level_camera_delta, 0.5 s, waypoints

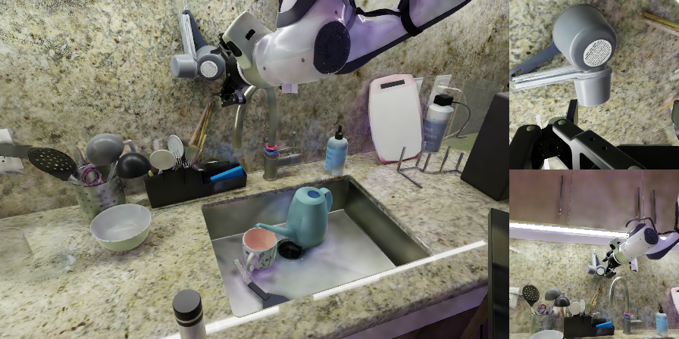R -91 196 726, -59 31 74, 1 93 -37, 87. Camera 592, 0 53 85, 100 0 0

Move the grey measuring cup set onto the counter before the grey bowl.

R410503582515495503500
